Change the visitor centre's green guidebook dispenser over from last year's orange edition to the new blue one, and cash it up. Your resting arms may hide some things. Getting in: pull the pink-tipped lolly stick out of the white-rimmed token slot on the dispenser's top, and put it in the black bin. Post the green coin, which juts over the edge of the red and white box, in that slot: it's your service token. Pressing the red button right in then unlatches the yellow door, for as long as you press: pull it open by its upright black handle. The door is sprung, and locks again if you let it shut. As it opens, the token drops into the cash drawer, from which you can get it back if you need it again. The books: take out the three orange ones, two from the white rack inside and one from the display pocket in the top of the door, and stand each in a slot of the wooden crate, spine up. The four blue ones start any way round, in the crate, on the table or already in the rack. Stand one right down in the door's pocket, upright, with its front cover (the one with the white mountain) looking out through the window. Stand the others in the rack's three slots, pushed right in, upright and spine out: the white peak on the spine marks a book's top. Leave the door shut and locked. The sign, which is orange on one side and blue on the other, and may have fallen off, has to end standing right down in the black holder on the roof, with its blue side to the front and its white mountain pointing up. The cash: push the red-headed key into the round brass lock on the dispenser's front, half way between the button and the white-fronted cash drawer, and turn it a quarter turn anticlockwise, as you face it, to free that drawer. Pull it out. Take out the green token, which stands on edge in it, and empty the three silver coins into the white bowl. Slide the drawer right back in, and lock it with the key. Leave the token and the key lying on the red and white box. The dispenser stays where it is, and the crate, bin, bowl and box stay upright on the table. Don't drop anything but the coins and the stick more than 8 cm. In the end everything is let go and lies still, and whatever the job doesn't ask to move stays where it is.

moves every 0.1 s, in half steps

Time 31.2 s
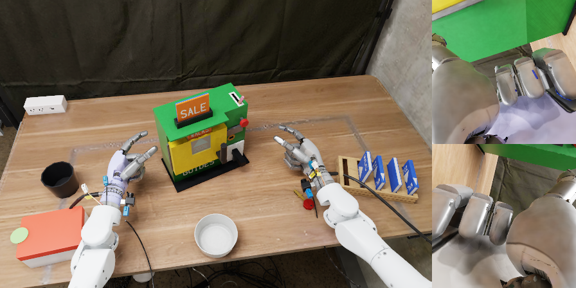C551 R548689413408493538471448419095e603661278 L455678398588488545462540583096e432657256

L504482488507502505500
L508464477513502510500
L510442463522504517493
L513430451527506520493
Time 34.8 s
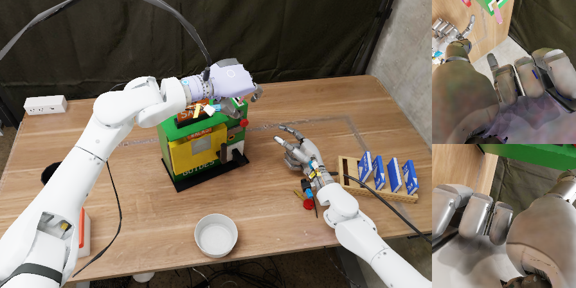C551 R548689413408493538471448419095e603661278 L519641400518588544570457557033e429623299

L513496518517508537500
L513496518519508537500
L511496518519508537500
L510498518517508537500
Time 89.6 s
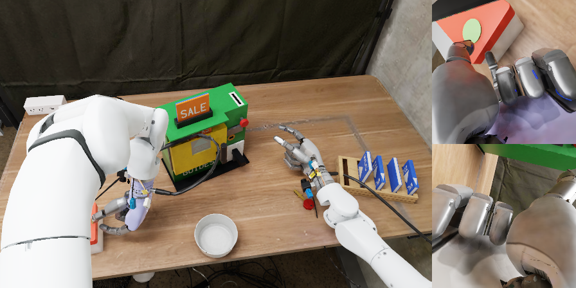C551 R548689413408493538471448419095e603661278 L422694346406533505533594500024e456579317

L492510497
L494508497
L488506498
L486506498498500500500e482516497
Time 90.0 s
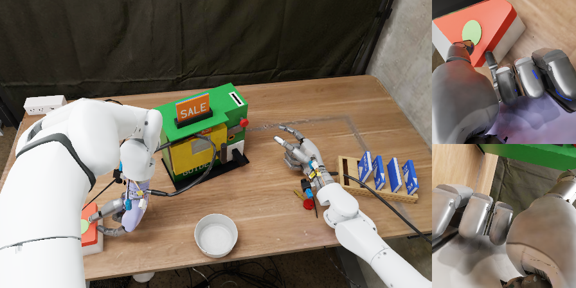C551 R548689413408493538471448419095e603661278 L420695346406534505534594499024e452581316

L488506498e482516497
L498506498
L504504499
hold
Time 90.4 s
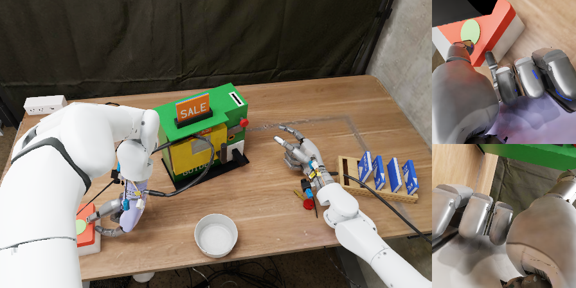C551 R548689413408493538471448419095e603661278 L419696346406535505535594499024e450582316

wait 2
L500498498501496494500
L500494500504490488500
L497486504509482481496
L499482508513476478500
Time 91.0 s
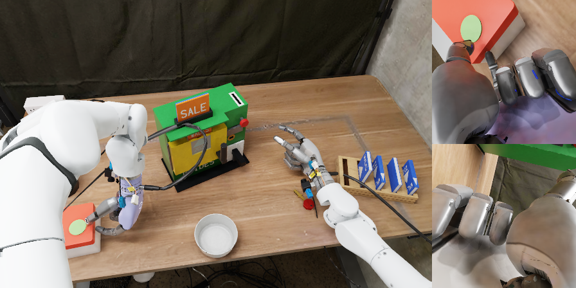C551 R548689413408493538471448419095e603661278 L419695345410543498543590505023e445580314

L497480508514474474495
L497480508514474472500
L491480507516472472495
L489482506516472472500
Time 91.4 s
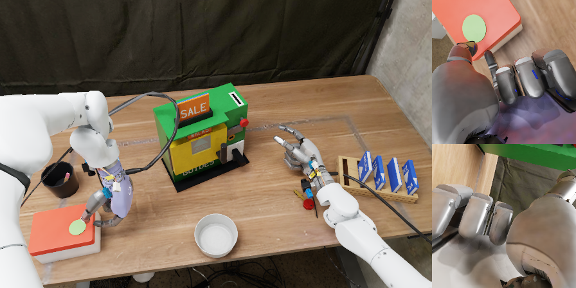C551 R548689413408493538471448419095e603661278 L418692346422561487557579523015e433574309

L487482504514472472495
L487482504514474474500
L483484504514474474500
L482486501514474472500
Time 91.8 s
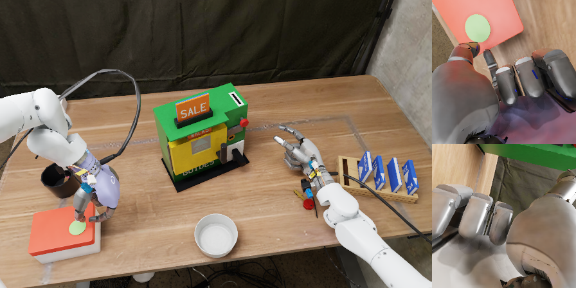C551 R548689413408493538471448419095e603661278 L416689346439576480566564541010e422572301

L480488501514472472500
L480488501516472474500
L478488501516472474491
L478490497514472474491
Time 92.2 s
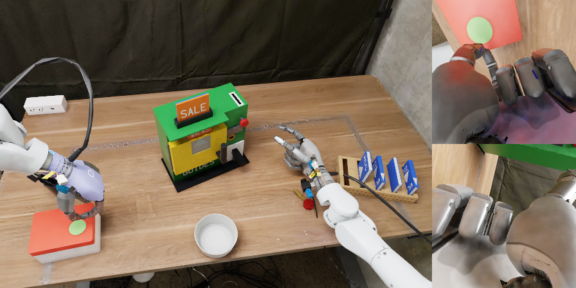C551 R548689413408493538471448419095e603661278 L413687346459589478567545559000e412574291

L477496494514472474500
L477500494514474472500e459530449
L477506494514474474500
L483512493512474473500
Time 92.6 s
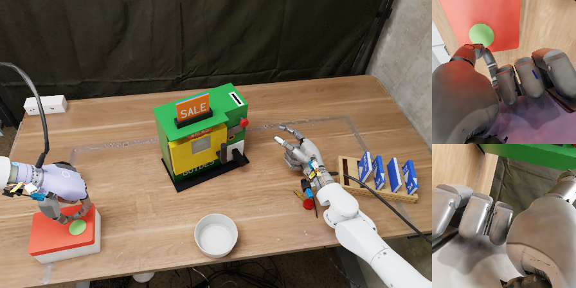C551 R548689413408493538471448419095e603661278 L410687345481596482561526574000e405579283

L491516495508484485500
L492520497503494496500
L502516500500498498500
L500516502
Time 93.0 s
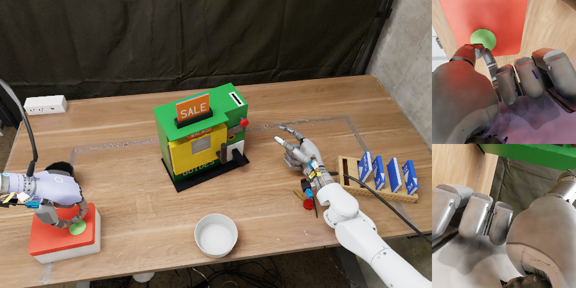C551 R548689413408493538471448419095e603661278 L408690344486598483558522578000e403582280

L500516502502498498500
L500516502
L500510500
L500504500
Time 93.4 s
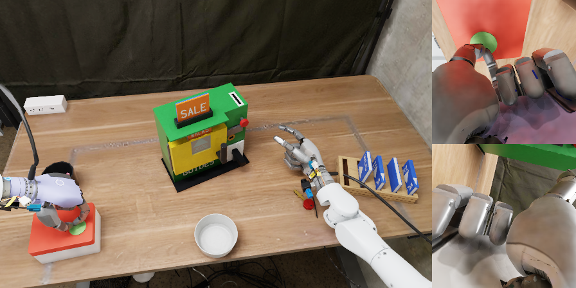C551 R548689413408493538471448419095e603661278 L409692344487598483558521579000e403584281

hold
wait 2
L501508504
L504514503
L504516501
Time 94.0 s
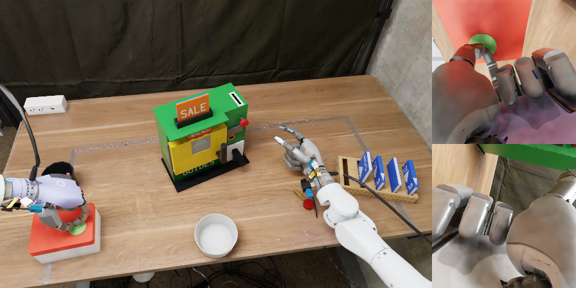C551 R548689413408493538471448419095e603661278 L409694344487598484558521579000e403584281

L506514503
L503510505
L502508502
L502508502
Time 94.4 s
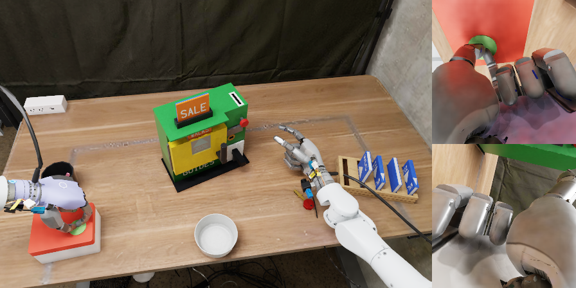C551 R548689413408493538471448419095e603661278 L409696345487598484558521579000e404586282

L502508500
L502508500
L500508498
L498508498
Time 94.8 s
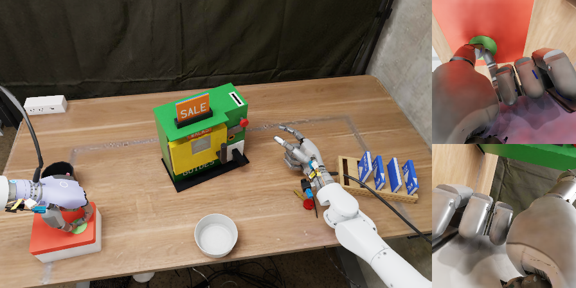C551 R548689413408493538471448419095e603661278 L409696346488598484558520579000e404586282

L499508496
L499508494
L499508494
L499508494
L497508493
L497508493
L499508494
L499508494
L497508493
L497508493
L499508494
L499508494
L506504499
L514502504
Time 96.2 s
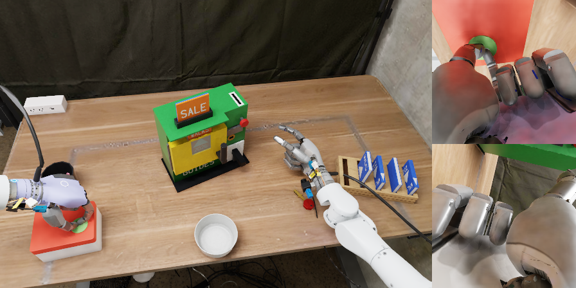C551 R548689413408493538471448419095e603661278 L410696346488598484558520579000e404586283

L512502502
L514502504
L513504506
L515504508
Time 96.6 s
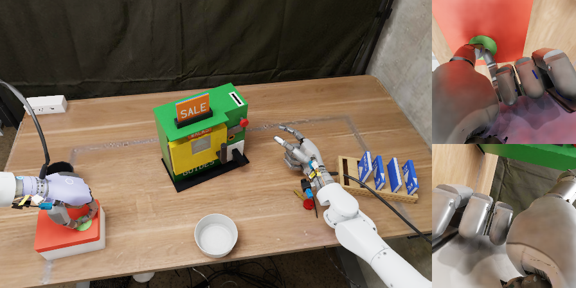C551 R548689413408493538471448419095e603661278 L412696348487598484558520579000e405586283

L515504506
L516504504
L516504504
L512502504
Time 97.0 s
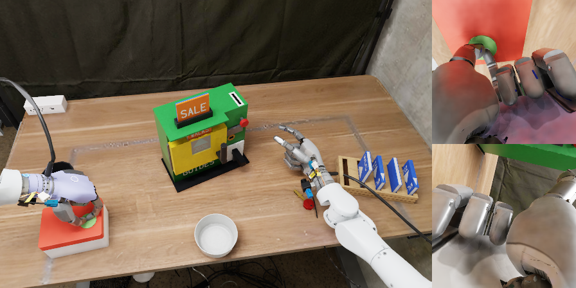C551 R548689413408493538471448419095e603661278 L415696349487598484558520579000e405585284

L506502501
L502504498
L500504498
hold
L500504498
L501502496
L501502496
L501502496
L501502496
L501502496
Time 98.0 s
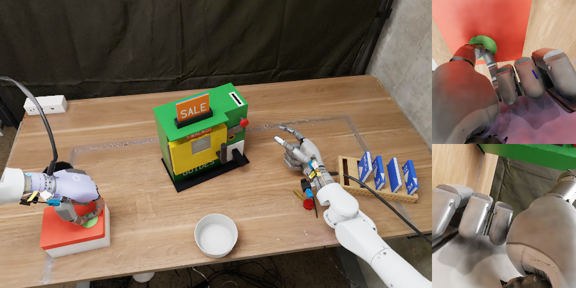C551 R548689413408493538471448419095e603661278 L416696350487598484558520579000e405585284

L498502498
L498502498
L498502498
L485504490
L470504483
L461504478
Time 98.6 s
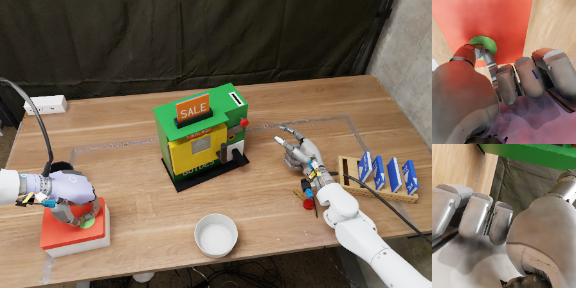C551 R548689413408493538471448419095e603661278 L413696349488598485559520579000e405586284

L459506476
L461506476
L459506474
L459504474
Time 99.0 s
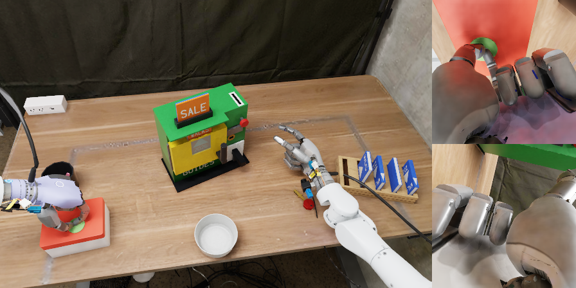C551 R548689413408493538471448419095e603661278 L406696345488598485559520579000e405587284

L459506474
L474506482
L486506488
L493498491
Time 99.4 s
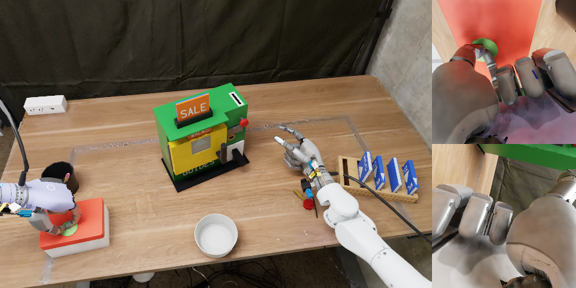C551 R548689413408493538471448419095e603661278 L403696343488598485558520579000e405588283

L495492491
L497472493498500502514
L498452500500502500506
L503450509505514507506
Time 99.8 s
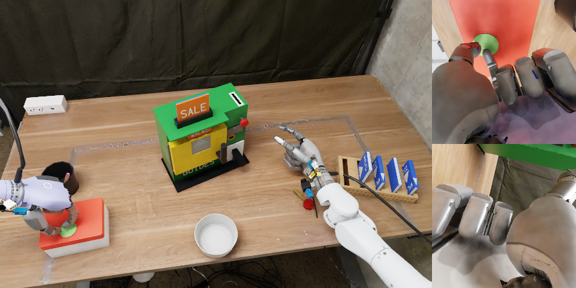C551 R548689413408493538471448419095e603661278 L402691342485598484560522577006e404584282

L507460509506524513505
L512470512506530515509
L512476512506532515509
L512484512508534515511
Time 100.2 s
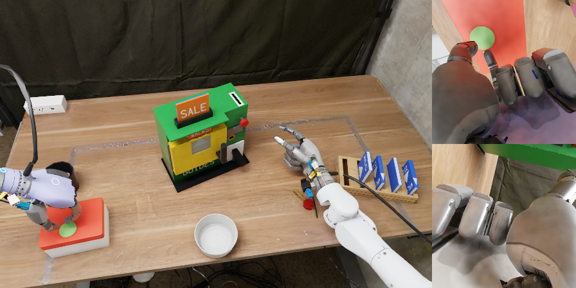C551 R548689413408493538471448419095e603661278 L403687343472596491572527564017e404577281

L512488512508534515508
L513492510506534515511
L513494508506534515508
L511496508506534515508e501486496
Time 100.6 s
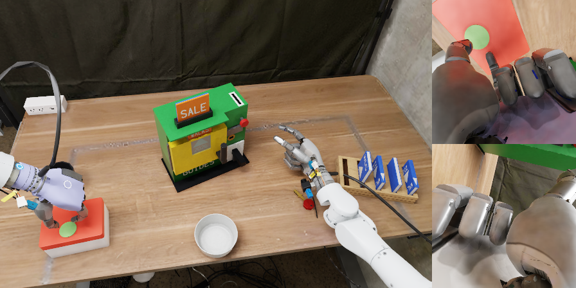C551 R548689413408493538471448419095e603661278 L405686344460592503582534546029e405573282

L511500508506532515506
L512502512508532513500
L513506510506534513500
L511512506504532513500
